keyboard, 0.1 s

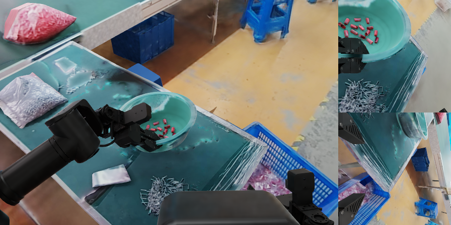R 275 748 389, -14 60 79, 99 2 16, 108. L -55 733 530, 54 79 27, 11 25 -96, 6. Camera 862, -1 74 67, 100 2 0

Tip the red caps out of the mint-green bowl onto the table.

L> d7 r8 s7 k3 q1 l3 x6
